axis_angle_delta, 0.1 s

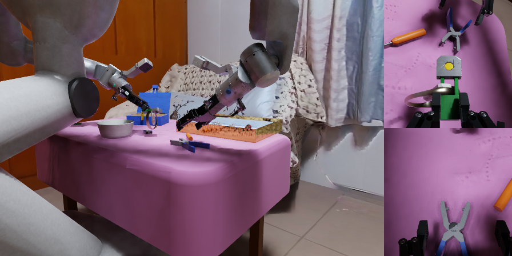R 158 -301 60, 26 76 -60, 92 -39 -10, 68. L 245 -107 94, -37 -83 -42, -89 18 43, 18. Camera -518 -566 180, 92 35 -17, 36 -93 -1

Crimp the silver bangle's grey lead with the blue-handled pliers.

right position: -1.4 -1.5 -0.8; rotation: -0.20 -0.60 -0.77 1.9; gripper: 6.9
left position: 0.0 0.0 0.0; rotation: 0.81 0.21 0.55 0.1; gripper: 0.0
